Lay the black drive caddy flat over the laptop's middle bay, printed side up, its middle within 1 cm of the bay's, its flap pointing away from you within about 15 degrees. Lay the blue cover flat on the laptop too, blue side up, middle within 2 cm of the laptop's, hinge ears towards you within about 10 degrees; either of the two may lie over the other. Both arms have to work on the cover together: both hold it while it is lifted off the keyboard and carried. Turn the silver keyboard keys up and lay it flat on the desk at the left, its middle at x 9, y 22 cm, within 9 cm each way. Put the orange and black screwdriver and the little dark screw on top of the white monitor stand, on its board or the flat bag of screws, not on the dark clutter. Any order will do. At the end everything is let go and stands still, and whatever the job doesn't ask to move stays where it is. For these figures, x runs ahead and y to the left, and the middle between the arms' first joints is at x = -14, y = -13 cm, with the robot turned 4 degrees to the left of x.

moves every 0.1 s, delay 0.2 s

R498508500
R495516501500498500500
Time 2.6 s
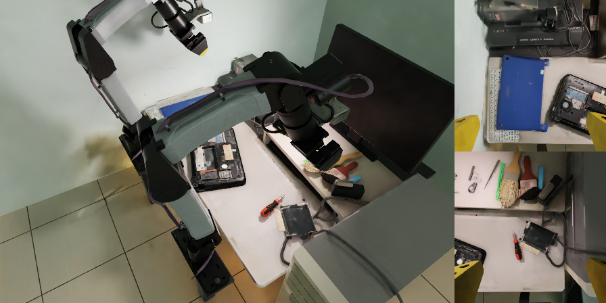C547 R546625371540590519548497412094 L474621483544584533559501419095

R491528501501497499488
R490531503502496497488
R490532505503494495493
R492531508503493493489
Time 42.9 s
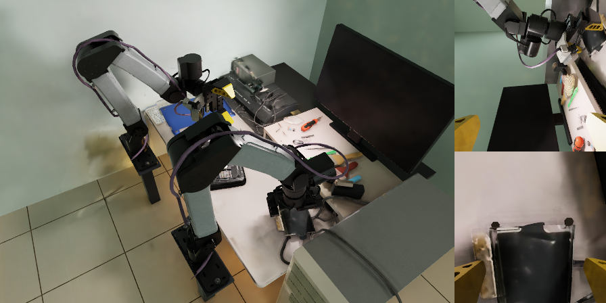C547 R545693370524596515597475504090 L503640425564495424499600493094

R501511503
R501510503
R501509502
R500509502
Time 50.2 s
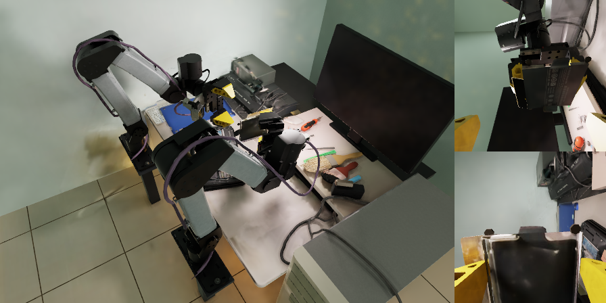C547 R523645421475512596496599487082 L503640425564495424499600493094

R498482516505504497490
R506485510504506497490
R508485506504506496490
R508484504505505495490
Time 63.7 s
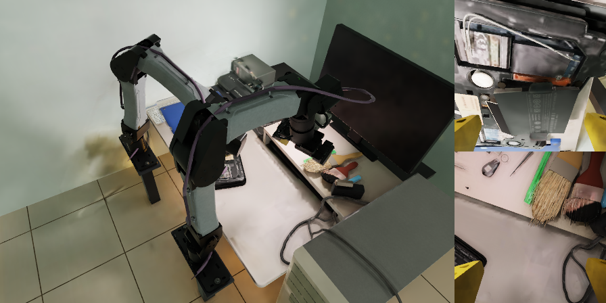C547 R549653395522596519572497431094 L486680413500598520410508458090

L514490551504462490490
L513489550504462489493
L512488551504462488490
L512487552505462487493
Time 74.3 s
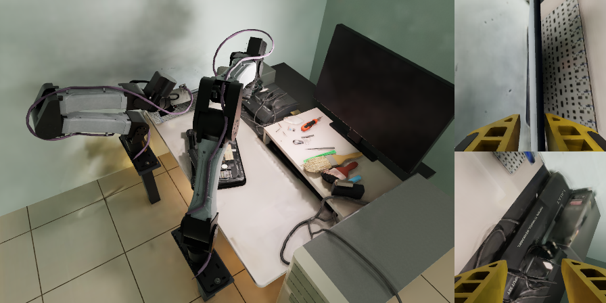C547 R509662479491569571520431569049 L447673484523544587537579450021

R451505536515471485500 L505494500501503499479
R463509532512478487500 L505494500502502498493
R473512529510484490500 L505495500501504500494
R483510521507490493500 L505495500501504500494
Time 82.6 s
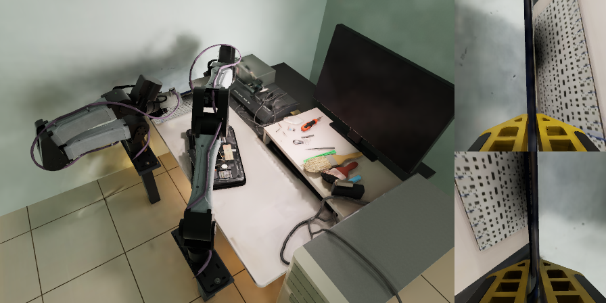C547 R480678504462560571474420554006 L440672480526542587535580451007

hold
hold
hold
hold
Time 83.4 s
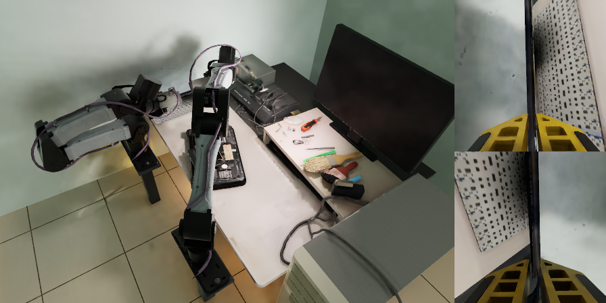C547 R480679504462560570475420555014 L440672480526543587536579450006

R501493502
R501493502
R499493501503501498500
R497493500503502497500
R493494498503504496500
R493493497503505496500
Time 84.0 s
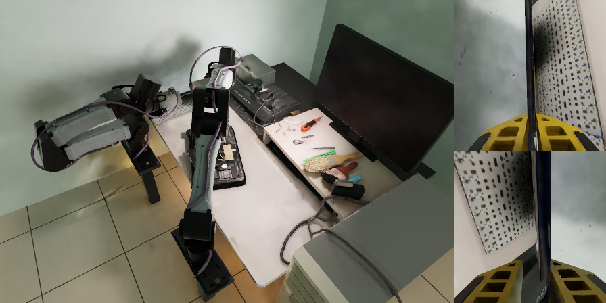C547 R480680503462561570475420555021 L440672480526543587536579450006

R492494496502505496500
R490494495502504497500
R487494494501503497500
R485494493501503497500
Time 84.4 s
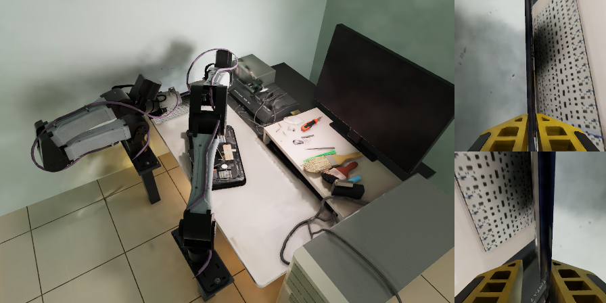C547 R480680503468560573475420554021 L440672480526543587536579450006

R484495493
R484495493500501499500
R486495494
R487495495
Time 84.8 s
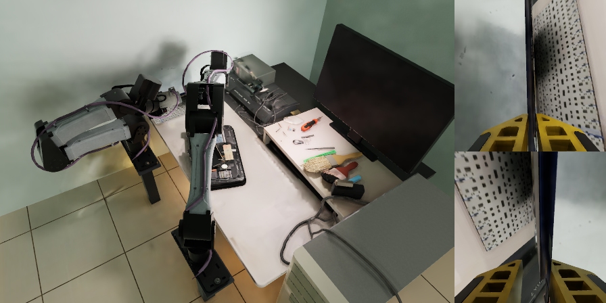C547 R479680503475559576475420554021 L440672480526543587536579450006

R488495495499497501480
R488495495499497501480
R489498493498497501492
R490501491496497501495
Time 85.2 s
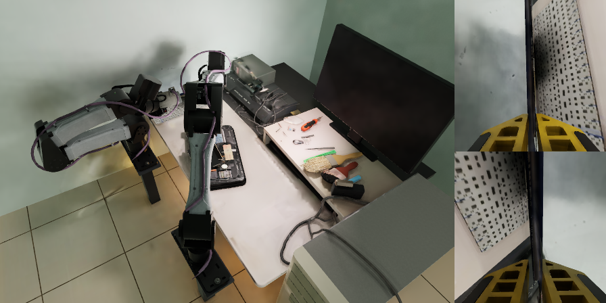C547 R479679504476557578475418552008 L440672480526543586536579450006

R490501491496497501495
R490500492497497501495
R490500492497497501495
R490500493497497501495
R490500493497497501495
R490501493497497501495 L500502501
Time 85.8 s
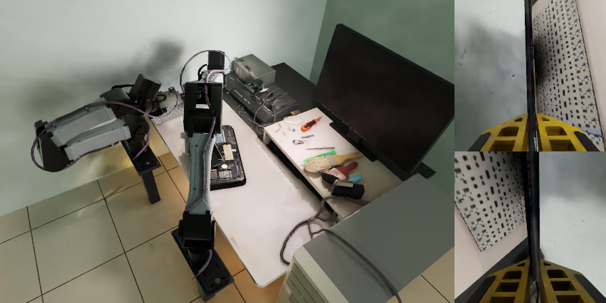C547 R479679503477557579476418552006 L440672479527543586535579450006

R490500493497497501495 L500502501
R490500493497497501495 L499502501
R490500493497497501495 L499502501
R490501493497497501495 L500502501
R490500493497497501495 L500502501
R490500493497497501495 L499502501
R490501493497497501495 L499502501
R490500493497497501495 L500502501
R490501493497497501495 L500502501
R490501493497497501495 L500502501
R490500493497497501495 L499502501
R489501493497497501514 L499502501
R489501493497497501511 L500502501
R489500493498497501509 L500502501
R493498498 L499502501
R498497502 L499501501
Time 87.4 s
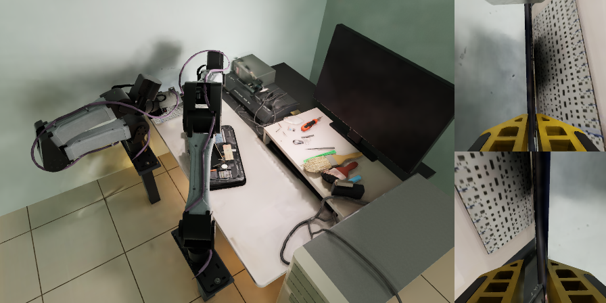C547 R478680501476560576475420555017 L440672479527543586535579450006

R502497504 L499502501
R503498504 L500501501
R503498504 L500502501
R503498505502500499484 L499501501
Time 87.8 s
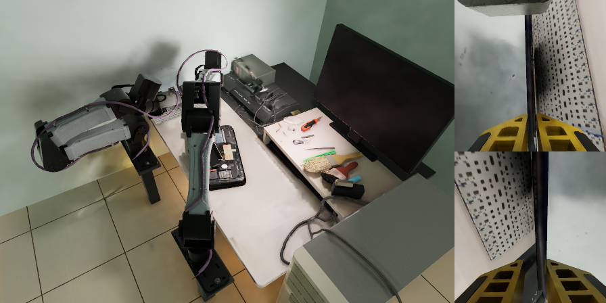C547 R475679500474561575475421556017 L440672479527543586535579450006

R503497505502500499484
R505501502500501499494
R505502501500501499495 L500502501
R505502501500502499495 L500502501
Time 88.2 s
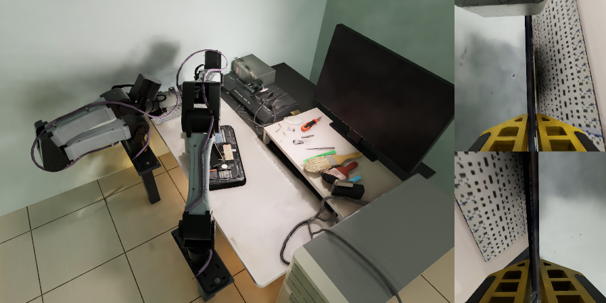C547 R474678501472559576475419553006 L440672480526543586535579450006

R505502501 L500502501
R504502501 L500502501
R504502501
R503502501
R503502501 L500502501
R503502501 L500502501
R503501501 L500502501
R502501501 L500502501
R502501501 L500502501
R502501501 L500502501
R502501501 L500502501
R501501501 L500502501
R501501501 L500502501
R502501501 L500502501
R502501501 L500502501
R502501501 L500502501
L500502501
R501498499500500500495 L501498500
R501494498 L503493499
R505485496 L506484498
R508477494 L509476496
R513467490 L513468493500500497494
R517457487 L516462490500501495494
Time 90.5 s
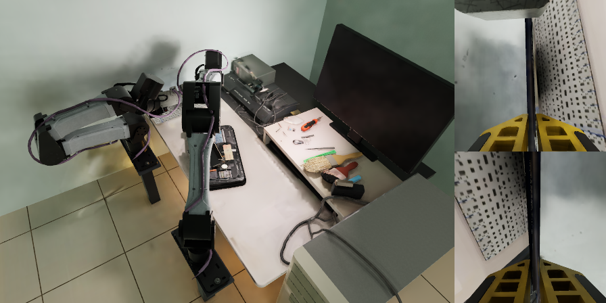C547 R475678501472559576476419554006 L441670479525544587533580450006

R523447478501502497495 L521455484500503492494
R528442471502504496495 L524450479499504491494
R533444464501505496495 L527452474497505491494
R533450461500506496495 L527458472495505491494
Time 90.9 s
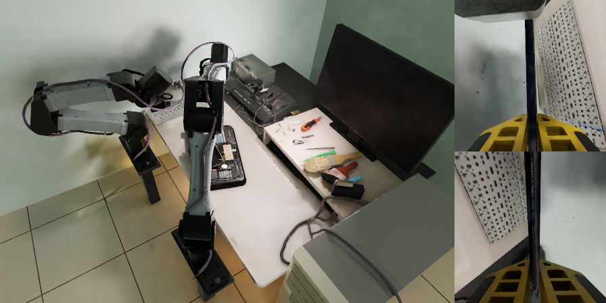C547 R481670496474561575479421557006 L446661476526544586528582449007

R529463462499508496495 L521468475494507492494
R525472463499509497495 L514476478493508493494
R516480472500508498495 L506484484494507494494
R515483470499511498495 L506486487493510495494
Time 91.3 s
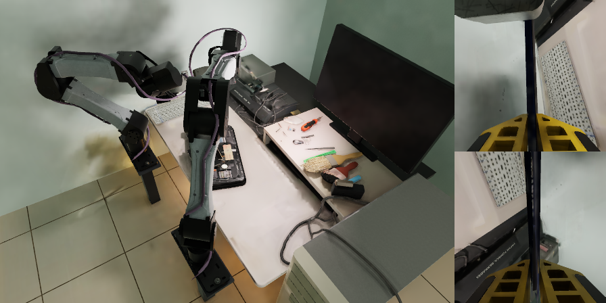C547 R493656485483562576483422560006 L456647469537543582524581446007

R517484465499515498495 L508487488492514495494
R520483459498519498495 L512486488492519496494
R523479457499521497495 L516484489493522495494
R523479458500521497495 L518484489494523495494
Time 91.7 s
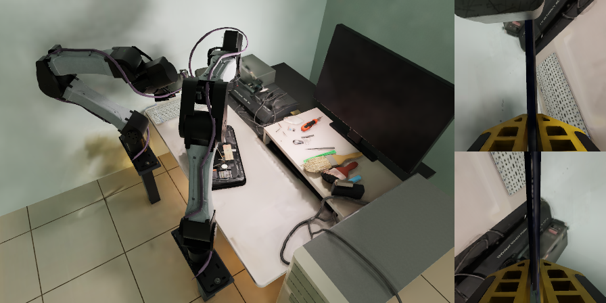C547 R496654477492565576490424564006 L458645465546546576518579441007

R522482455499522497495 L519487488494524496494
R519484453499522497495 L518489486494525496494
R517486451498522497495 L517491484494525496494
R512489447498522497495 L515493480495526496494
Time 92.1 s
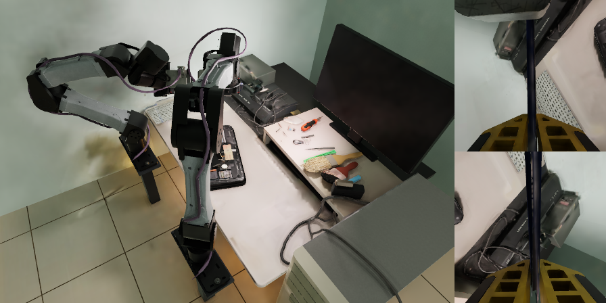C547 R503650464513567574507425566006 L463642463563549560504576435007

R510491445498522497495 L514496477496525496494
R507492457499515497495 L510497480496519497494
R504495458498515497495 L509499480496518497494
R502498456498515497495 L507502479496519497494
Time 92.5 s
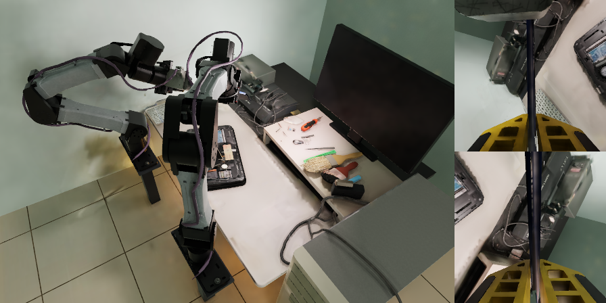C547 R506649450530567568522426564006 L467641459575550543488574434006

R501498461498513497495 L506502481496516497494
R501498456498515497495 L507503479496518497494
R499499453498517497495 L508503478496520497494
R500499461498514497495 L506503482496516497494
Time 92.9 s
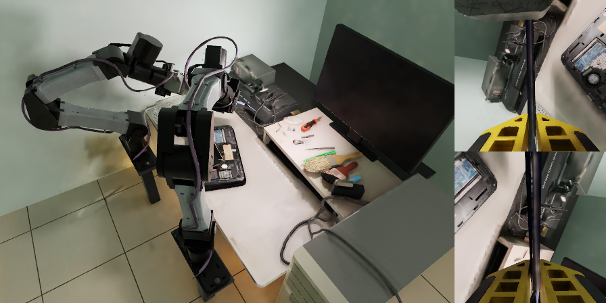C547 R506650440540568561532427560006 L469642455581551529477573436006

R499501460498515497495 L506504481496518497494
R497503458498517497495 L507506482496519498494
R493507454498521498495 L508510481496523498494
R491509452497523497495 L509513481496525498494
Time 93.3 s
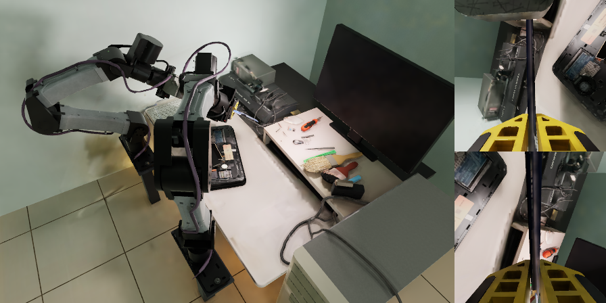C547 R504652430550568554542427554006 L470643451584551515467573440006

R489512454497524498495 L509516482496526498494
R487514456498524498495 L509516483497527497494
R485516460498524498495 L509517485497527497494
R485517464498522498495 L508518487497526497494
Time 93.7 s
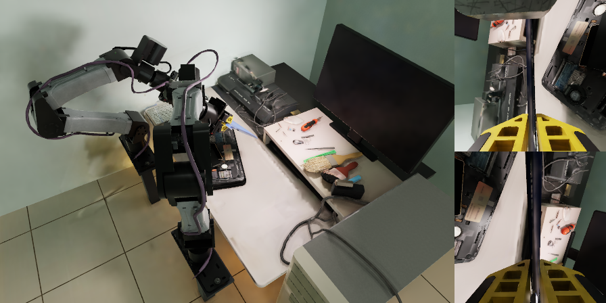C547 R500656420561568540553427543006 L472648448585553495453572448006

R490511472498516498495 L506512489497519497494
R492509476498513498495 L506510489497515496494
R494506478498510497495 L505508489497512496494
R496506481497508497495 L505508491497511496494
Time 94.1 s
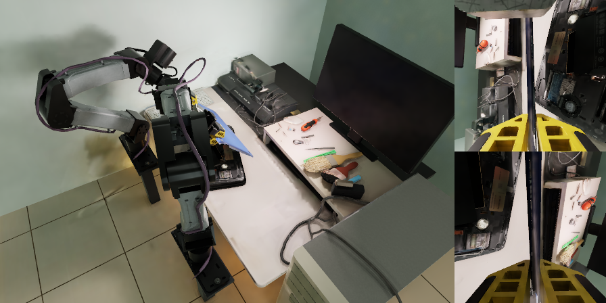C547 R495663412568569526562427530006 L474655446581554476441571460006

R499506485498505497495 L504508492497507496494
R501505487498502497495 L503506493498504496494
R503504488498500497495 L502506493498502496494
R504503490498499497495 L502503494498502496494
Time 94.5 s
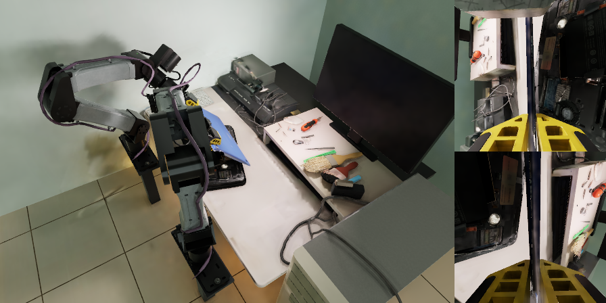C547 R493667409570569519564428525006 L475659445578553468438570465006

R505500491497499496495 L503500495498501496494
R504500491497499497495 L503502495497501497494
R504502491497498497495 L503504495497501498494
R504502491496498498495 L502504496497500498494
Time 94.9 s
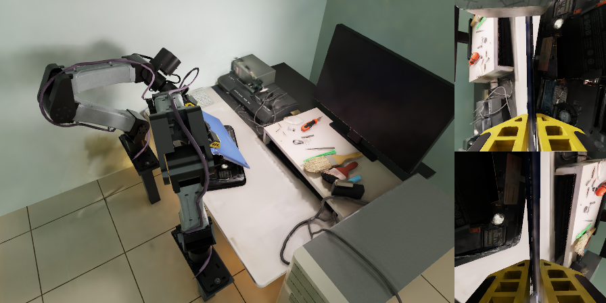C547 R492669408571568520564427524006 L475661444579553468439571466006

R503502491496499498495 L502504496497500498494
R502501491495498499495 L501504496496500499494
R502501491495498499495 L501503496496500499494
R502501491495498499495 L501503496496499500494
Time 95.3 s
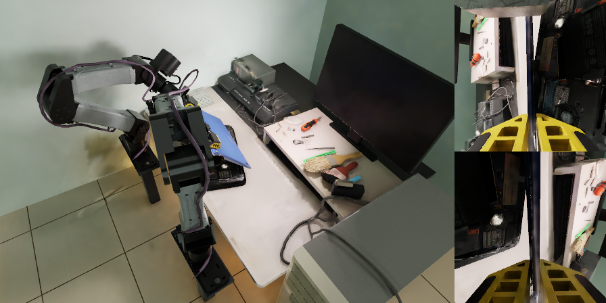C547 R493669408572567520563425523006 L475661444579551468440573467006

R502501491495498500495 L501503496496500500494
R502501491495498500495 L500503496496499500494
R502501492495498500495 L500503496496499500494
R502501492495498500495 L500503496496499500494
R501501492495499500495 L500503496496499500494
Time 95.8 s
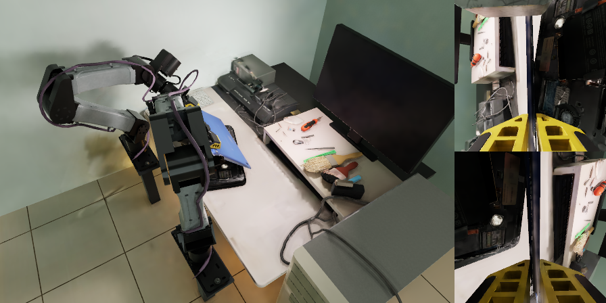C547 R493670408572566521562425523006 L475661444580551468440573467006

R501501492495499500495 L500502497496499500494
R501500492495499500495 L501503497496499500494
R501501492495499500495 L501502496496499500494
R501501492495499500495 L501503496496500500494
R501501493495499500495 L500502497496499500494
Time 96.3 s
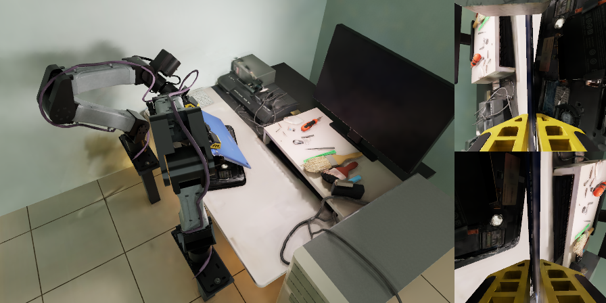C547 R493670408572566521562425523006 L475661444580551468440573467006

R501501493495500500495 L500502498497499501494
R500502494496500500495 L500502498497499501494
R500502494496500500495 L500502498
R500502494496500500495 L500502499
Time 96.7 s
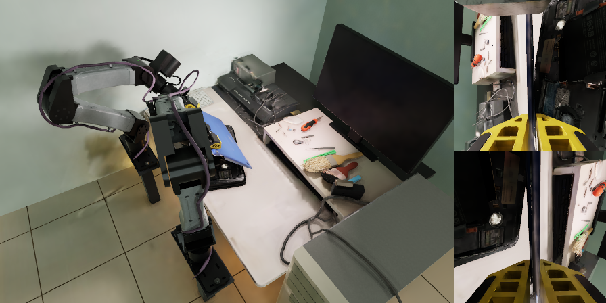C547 R493669408572566521562425524006 L476662444580550467441573467006

R500502494496500500495 L499502499
R500502495496500500495 L499502499
R500502495496500500495 L499502499
R500502495496500500495 L499502498
R500502495496500500495 L500502498
R500502495496500500495 L499502498
R500502495496500500495 L499502499
R500502495496500500507 L499502499498499501528
R500502495496500500500 L499502498498500501528
R499502496497500500500 L500500497497500501522
R496503505503501502500 L502492496495500498500
R495503510506501503500 L502490495495500497500
R495503511506501503500 L502490495496500497500
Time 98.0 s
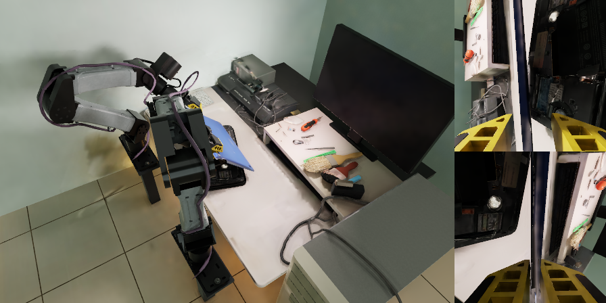C547 R495669403573566516560426531007 L475665445579554469438572467033

R496503511506501503500 L502490495496501497500
R496502511506501502500 L502491496497501498500
R496502511506501502500 L499493502499498500500
R496502511506501502500 L495496508502494502500
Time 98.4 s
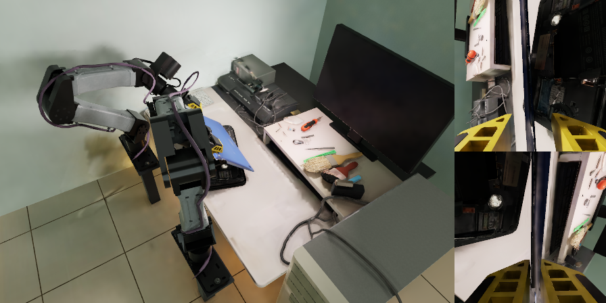C547 R495669403573566516560426531007 L475664444579552469439572466033

R496502511506501502500 L487498522507484506500
R497501510505500502500 L480499534511475509500
R496502509505500501500 L476500543513467513500
R496502507505499499500 L474503546512464516500
